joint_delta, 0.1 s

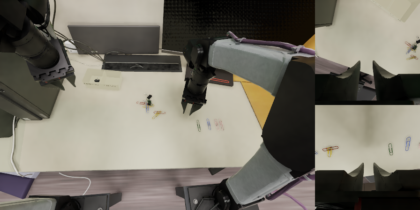R joints 10 107 77 -62 0 30, 292 -160 67, -3 0 -100, -35 -94 1, 21. L joints -6 90 90 -70 -11 -26, 320 215 213, 36 15 -92, 38 -93 -1, 27. Camera 57 -5 544, 48 -8 -87, -7 -100 5

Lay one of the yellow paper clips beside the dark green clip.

R561516546480483665501 L500500500500500500499
